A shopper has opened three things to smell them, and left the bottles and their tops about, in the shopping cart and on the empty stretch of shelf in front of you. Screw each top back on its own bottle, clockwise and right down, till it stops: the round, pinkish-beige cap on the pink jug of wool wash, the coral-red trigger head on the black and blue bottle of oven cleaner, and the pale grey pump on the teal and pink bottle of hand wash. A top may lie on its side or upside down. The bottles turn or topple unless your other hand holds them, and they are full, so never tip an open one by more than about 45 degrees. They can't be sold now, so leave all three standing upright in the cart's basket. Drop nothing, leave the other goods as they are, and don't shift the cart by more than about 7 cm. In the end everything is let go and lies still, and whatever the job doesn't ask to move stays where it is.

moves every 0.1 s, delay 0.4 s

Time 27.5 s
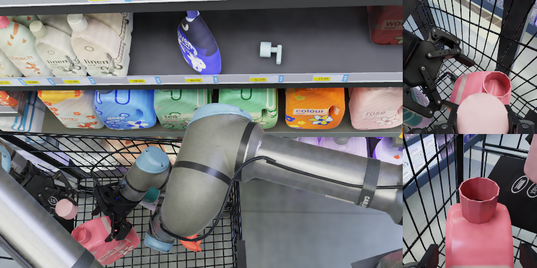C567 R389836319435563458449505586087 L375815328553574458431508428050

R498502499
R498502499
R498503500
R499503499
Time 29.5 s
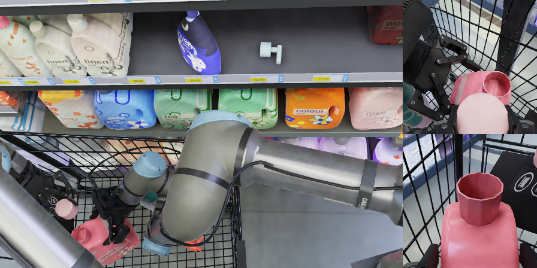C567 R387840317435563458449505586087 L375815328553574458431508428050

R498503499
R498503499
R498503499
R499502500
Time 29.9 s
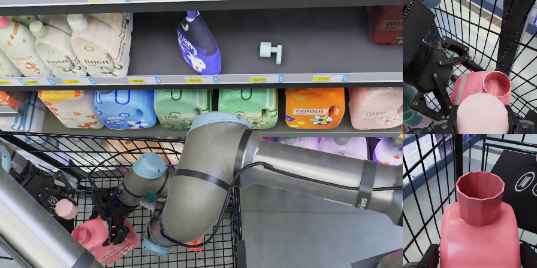C567 R386841317435563458449505586087 L375815328553574458431508428050

R499502500
hold
hold
hold
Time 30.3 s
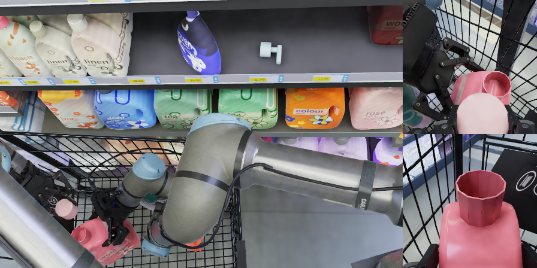C567 R386842317435563458449505586087 L375815328553574458431508428050

R499500500500500500460
R500500500500500500460
R500500500500500500460
R500500500500500500460
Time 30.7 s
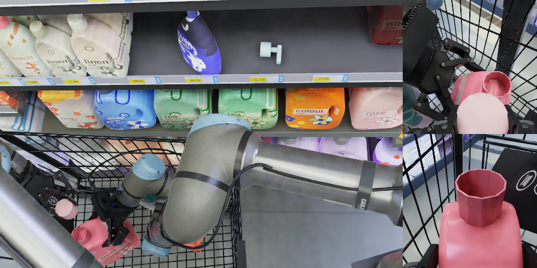C567 R386842317435563458449505586087 L375815328553574458431508428050

R500500500500500500460
R500500500500500500460
hold
hold
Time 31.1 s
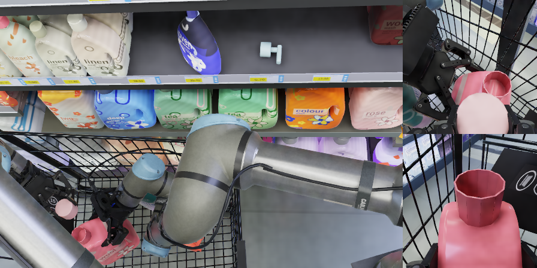C567 R385842317435563458449505586083 L375815328553574458431508428050

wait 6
L501500495
L503500491
L506501481
L508501475
L509501471
L509501472
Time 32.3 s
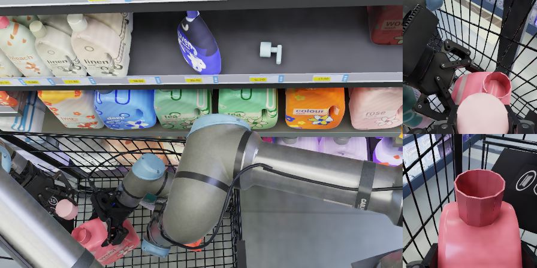C567 R385842317435563458449505586083 L376815327553574458431508428050

L508504477
L506507482
L504509490
L503511494
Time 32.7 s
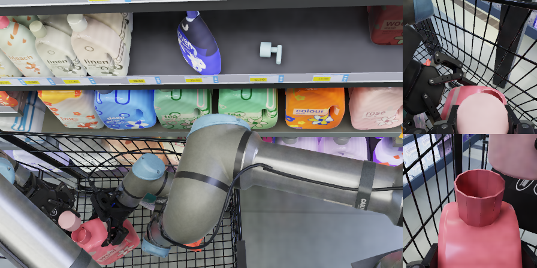C567 R385842317435563458449505586083 L379815317553574458431508428050

L502512498
L502513499
L501514500
L502514500
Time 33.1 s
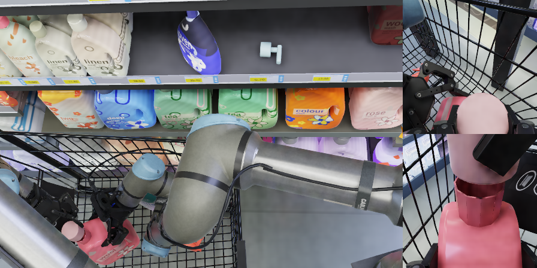C567 R385842317435563458449505586083 L381818313552574458431508428050

L502514500
L502514500
L502512500
L501510500
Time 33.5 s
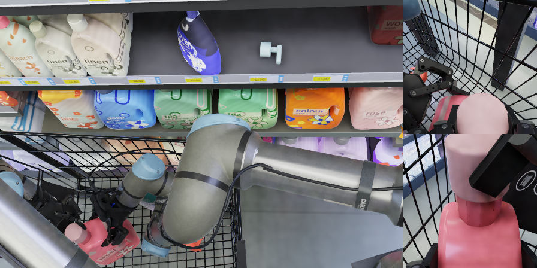C567 R385842317435563458449505586083 L381822313552574458431508428050

L501505500
L500503500
hold
hold
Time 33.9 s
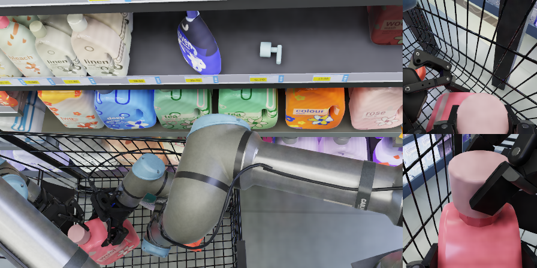C567 R385842317435563458449505586083 L382826313552574458431508428050

L500501500500500500514
L500501500500500500511
L500501500500500500511
L500501500500500500508
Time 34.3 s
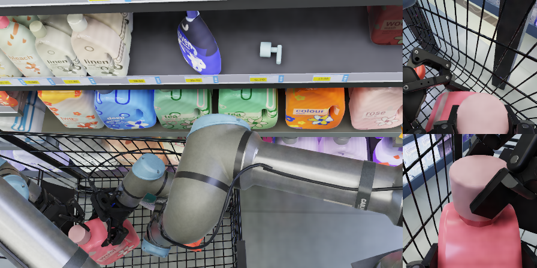C567 R385842317435563458449505586083 L382827313552574458431508428050

hold
hold
hold
hold
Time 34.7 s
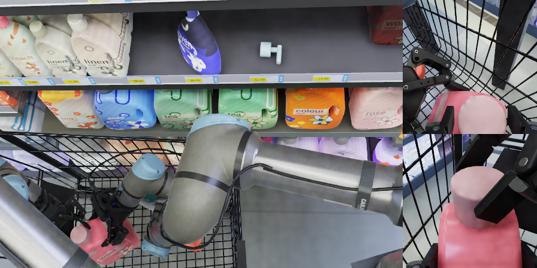C567 R385842317435563458449505586083 L382827313552574458431508428060

hold
hold
hold
L500500500504499504500
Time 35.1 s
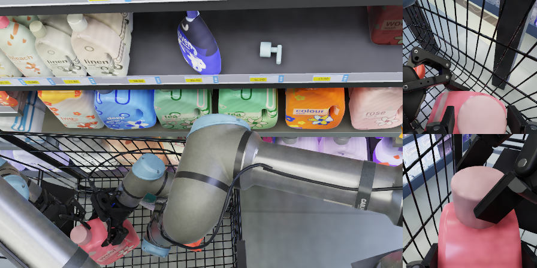C567 R385842317435563458449505586083 L382827313552574458431508428060

L500500501508499508500
L499499501516498517500
L497499503521497522500
L498498502524497526500
L497498503524497525500
L498498502519498520500
L499499500514498514500
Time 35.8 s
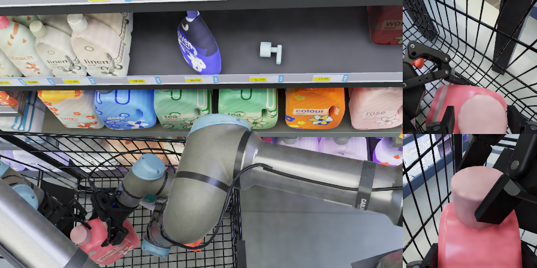C567 R385842317435563458449505586083 L381828313535591476431508428060

L500500500507499507500
L501500499503499503500
hold
hold
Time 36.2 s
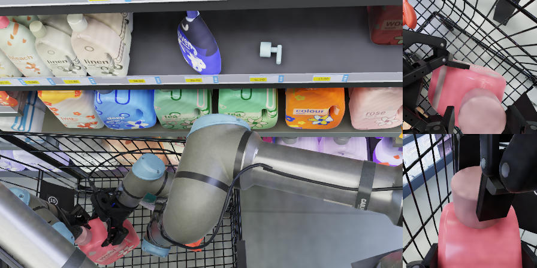C567 R385842317435563458449505586083 L380827314514599498431508428060

L500499499500500500460
L501499499500500500460
L500500500500500500460
L500500500500500500460
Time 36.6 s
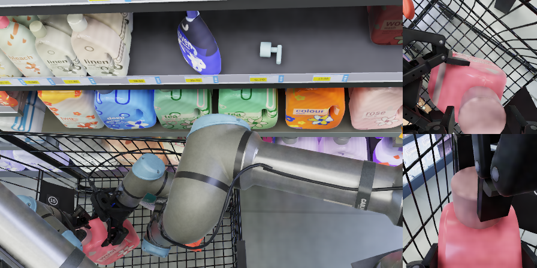C567 R385842317435563458449505586083 L380827314511599500431508428060

L500500500500500500460
L500500500500500500460
hold
hold
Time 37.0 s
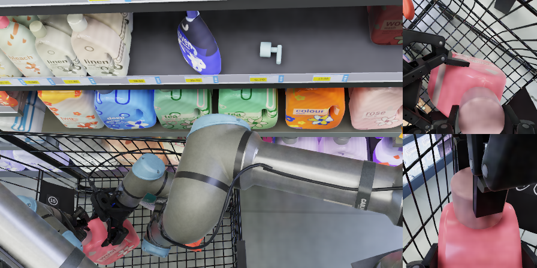C567 R385842317435563458449505586083 L380827314511599500431508428050

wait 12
L500500500500506500490
L500501500501512500490
L500501500501516500490
L501501500502516500490
L501501500502515499490
L500502501502522499490
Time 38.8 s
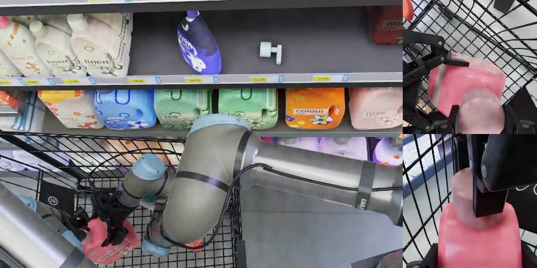C567 R385842317435563458449505586083 L380827314511599500427508432050

L501501500502515499490
L500503501503523499490
L501504502503525499490
L501502501502516500490
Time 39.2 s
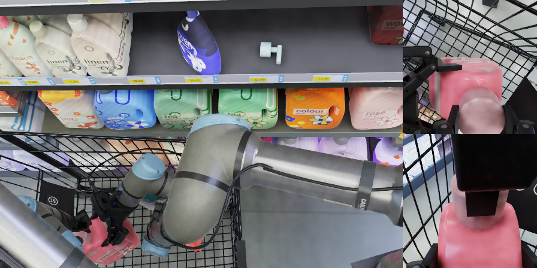C567 R385842317435563458449505586083 L380827314511599500419509443050

L501503501502521500490
L501504501503525500490
L501503501502520500490
L500505501503530500490
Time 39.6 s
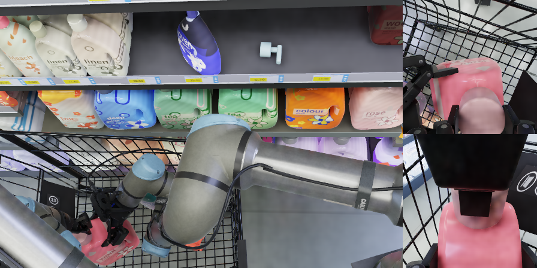C567 R385842317435563458449505586083 L380827314512599500410511459050

L501502500501515500490
L500503501502524500490
L501502500502516500490
L501501499502516500490
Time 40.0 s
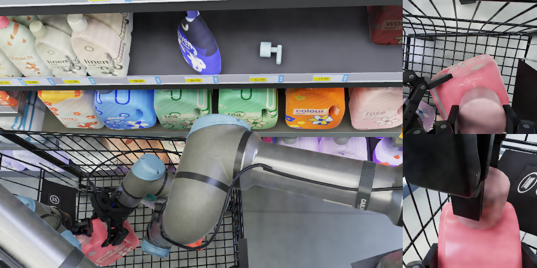C567 R385842317435563457449505586083 L381828314512599500403511479050

L501501500502515500490
L501501499502517500490
L500502500503524500490
L500500500500500500460
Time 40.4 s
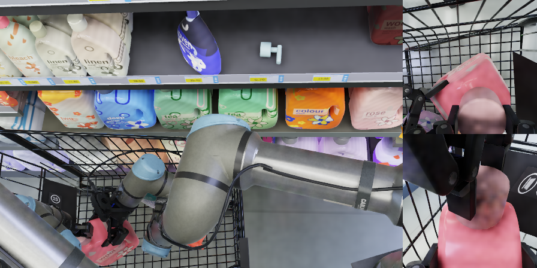C567 R386842317435564458449505586083 L380829314511599500401511504050

L500500500500500500460
L500499500500498500460
L500499500501505500490
L500499500500503500490
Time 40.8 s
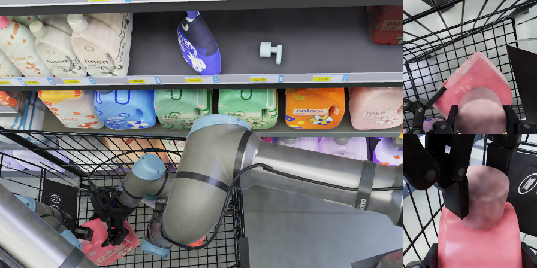C567 R386842317435564458449505586083 L381829314511599500403511522051

L500499500501506500490
L500499500501509500490
L500500500500500500490
L500500500500500500490
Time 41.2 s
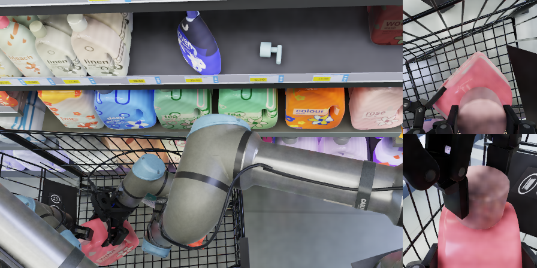C567 R386842317435563458449505586083 L381829314511599500403511521051

L500499500
L499498500
hold
hold
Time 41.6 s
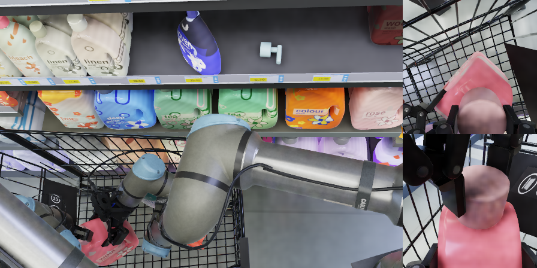C567 R386842317435563458449505586083 L381829314511599500404511524051

hold
hold
L500500500501504500490
L500500500501508500490
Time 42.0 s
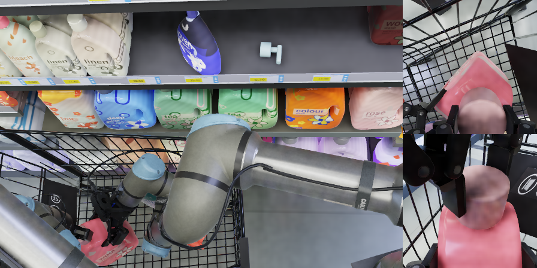C567 R385842317435563458449505586083 L380828314511599500404511526051

L500500500501511500490
L500500500500500500490
L500500500500500500490
hold
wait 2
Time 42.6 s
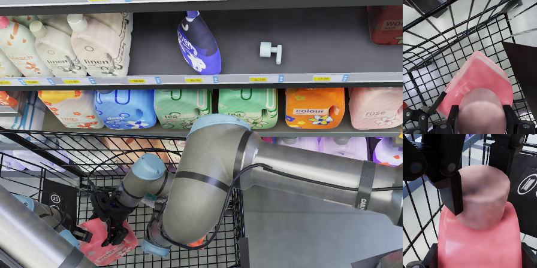C567 R385842317435563458449505586083 L380828314512599500406511533051

hold
R500500500500500500514 L500500500500500500516
L500500500500500500516
L500500500500500500516
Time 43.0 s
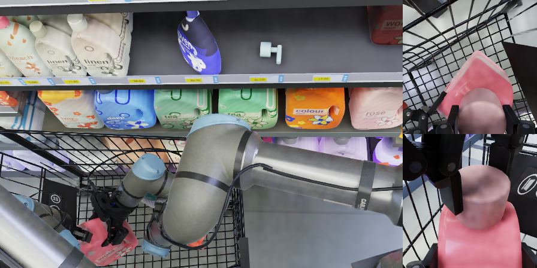C567 R385842317435563458449505586083 L380828314512599500406511534051

L500500500500500500512
hold
hold
hold
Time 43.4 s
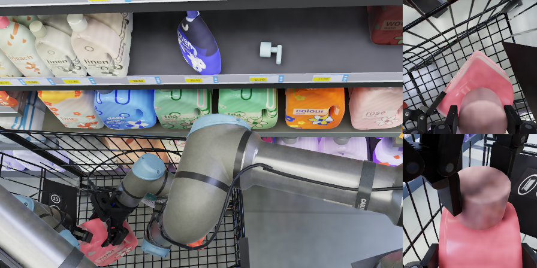C567 R385842317435563458449505586087 L380828314512599500406511534066

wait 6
R503497501 L500497500
R505494503 L499493500
R510485507 L498484500
R514478510 L497477499
R520468513 L496465500
R523463515 L496457500
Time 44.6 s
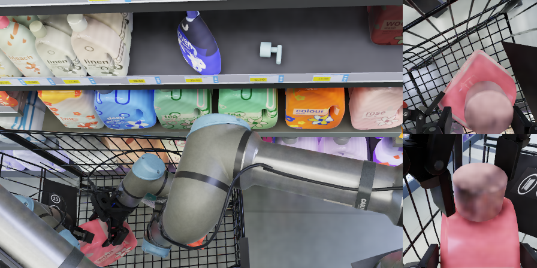C567 R387841318435564458449505586087 L380826314512599500406511534066

R537461515495504497500 L511455512502511501500
R549463513490508494500 L527458523504522501500
R560470510484513490500 L545466535507533501500
R560476508483515489500 L549471538508535501500
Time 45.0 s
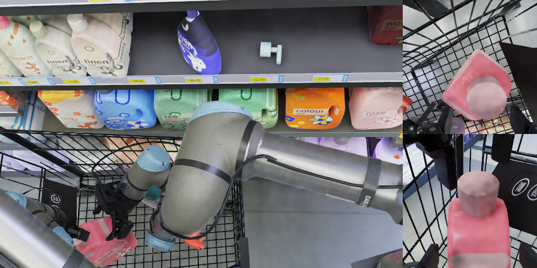C567 R393831321435564458449505586087 L379816314512599500406511534066

R560483507480518487500 L554477540508537502500
R559485506480520486500 L555479540508537503500
R558488506479521484500 L555481540509537504500
R558489506479521483500 L556482540509537504500
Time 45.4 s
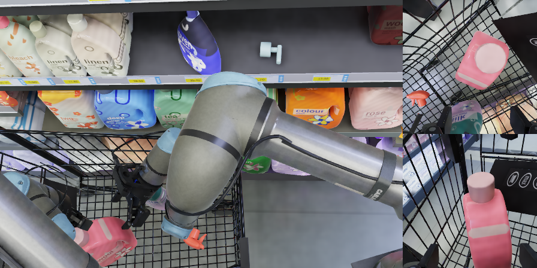C567 R412820326436563456463524590087 L392803325511599504423506564066

R556490506479522483500 L556482540510537505500
R555490505480523483500 L557482540510537505500
R553489504481523483500 L557482539510536506500
R552489504482522483500 L557482539510536507500
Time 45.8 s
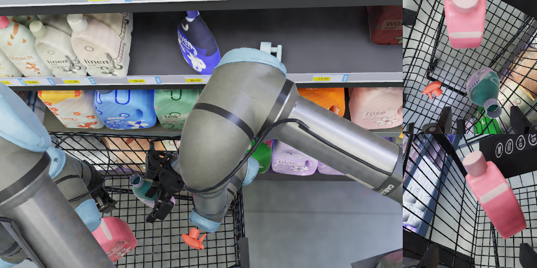C567 R436815328438565456497554584087 L415795341510599510466494594066

R551488504483522483500 L557482537510535508500
R550488504483522483500 L557481537510535508500
R550488504484522484500 L557480537511533509500
R549488503485522484500 L557480537511533510500
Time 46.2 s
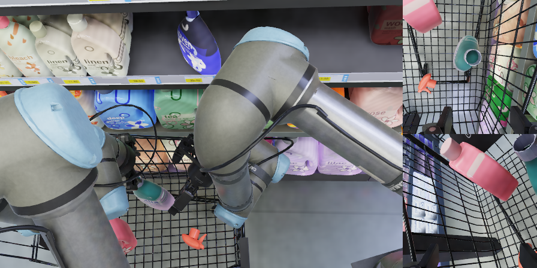C567 R455811330440568458533569564087 L436789355509598518512481597066

R549488502486523484500 L558480536511531510500
R549488503486523484500 L559480535511531511500
R549488503487524485500 L559480533511529511500
R549488503487524485500 L558480534511529512500
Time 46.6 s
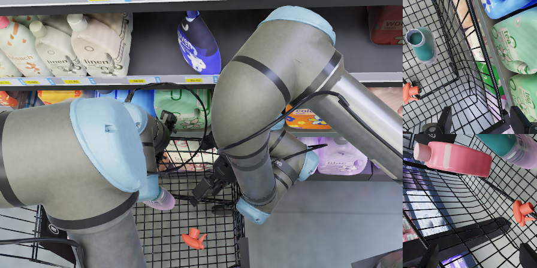C567 R473807331443572460562569537087 L457781368508596528553472580066

R548487502488524485500 L558480534511528512500
R548487502488524486500 L559480533511527513500
R548487501489525486500 L560480532512526514500
R549487501489526486500 L560479533512525514500
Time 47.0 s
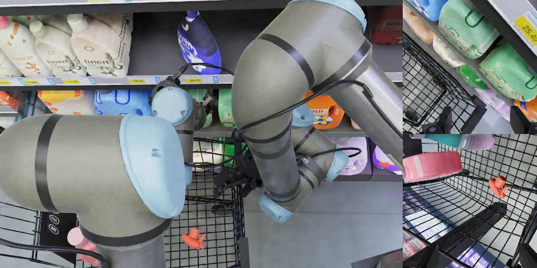C567 R489803332446576464579561508087 L476775379507593537579472555066

R549487501490526486500 L559481532512524514500
R549487501490526487500 L559481533512523514500
R543489500491524489500 L553485529511519513500
R537490501493521490500 L546488526510516511500
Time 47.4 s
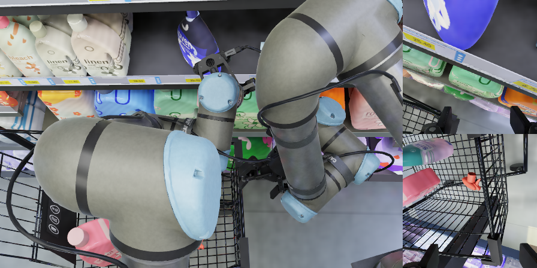C567 R506798332449581469586544474087 L497767391506587548596481521066

R525494500496514494500 L530494516506510507500
R516496500497509496500 L519496510504507505500
R506499499499503499500 L507499504501502502500
R503499499 L503500502
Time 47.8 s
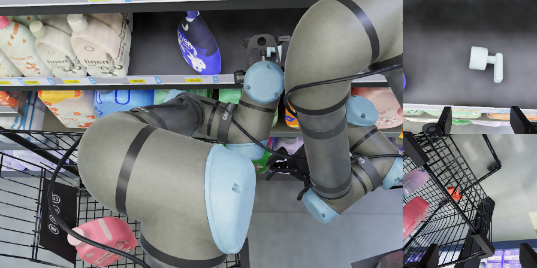C567 R522794332453585475579527445087 L517761402506581558600496495066

hold
hold
hold
hold
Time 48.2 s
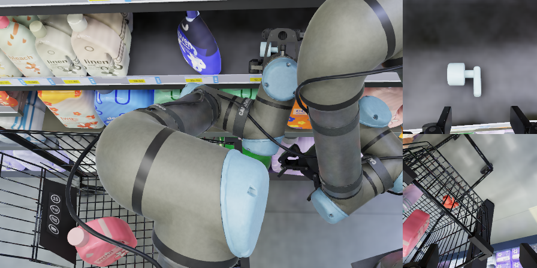C567 R526793333454586476575523439087 L522760405507579561599500489066

L500504503501501500463
L500508506503501499463
L501515513504501499464
L501520517505500499478
L502523520504500499493
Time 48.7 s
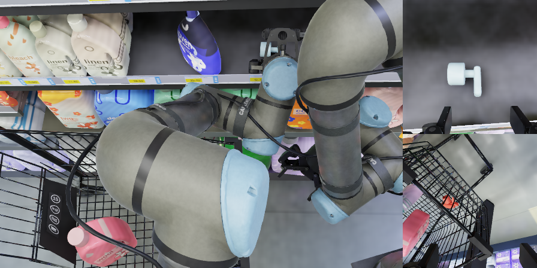C567 R526793333454586476576523439087 L522760405506579561599500489066

L502523519
L502519517
L502516515
L501511509
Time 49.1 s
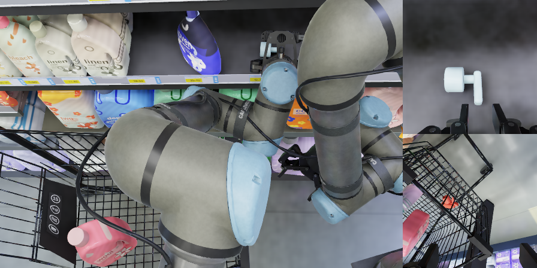C567 R526793333454586476575523439087 L522767410508576565599500488029

L501508506
L500504502
L500502502
hold
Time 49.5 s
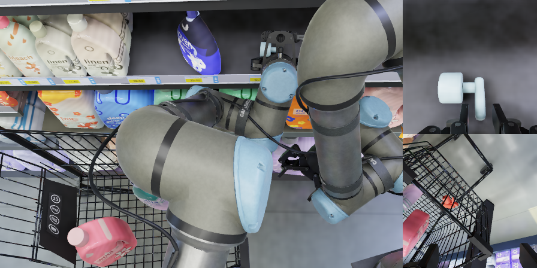C567 R526793333454586476575523439087 L523773416508575565599499488029

hold
L500500500500500500471
L500500500500500500471
L500500500500500500471
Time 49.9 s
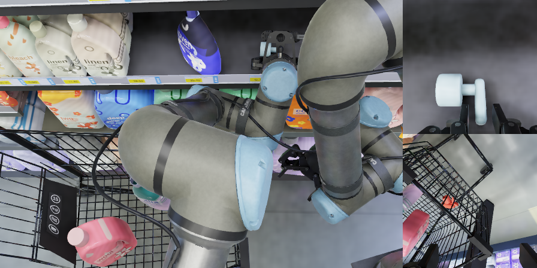C567 R526793333454586476575523439087 L523774416508575565599499488029

L500500500500500500486
L500500500500500500490
L500500500500500500490
L500500500500500500490
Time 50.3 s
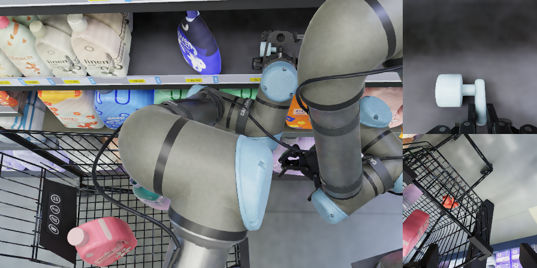C567 R526793333454586476575523439087 L523774416508575565599499488010

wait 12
R498501501499501500460 L499497498
R495501502499501500460 L499493495
R491501505498503500460 L498484488
R488501505498503500464 L498476484
R485502507497505501478 L496468475500501500490
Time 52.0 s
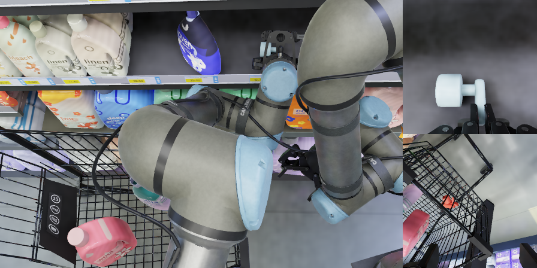C567 R526793333454586476575523439086 L523774416508575565599499488010

R484502507496505501490 L494464469
R479503511495506501500 L482467457494505500490
R475503513494507500500 L471473451490509500490
R471503515494507500500 L459490449484510496490
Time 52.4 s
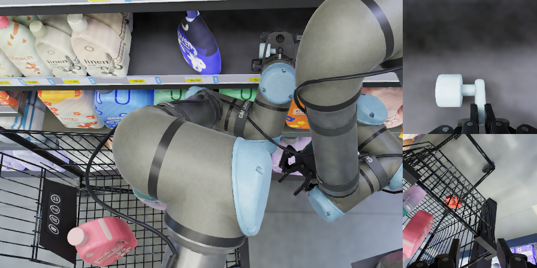C567 R522793335452585476572522434034 L521765409508576565599500488010

R472503513494507500500 L456503451482507493490
R472503512495506500500 L453521456479504489490
R474504512495507500500 L453529461479503488490
R474504512495506500500 L452537467479501486490
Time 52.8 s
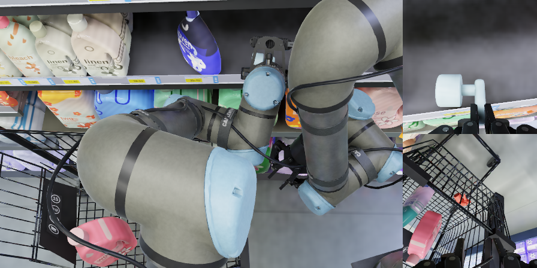C567 R513794340450583475566518427034 L511758392516584553598495479010

R474504512495506500500 L453538469480501485490
R472504511495504500500 L453539471480499484490
R472504512496504501500 L453541471481498484490
R470504512497502501500 L453540471481496483490
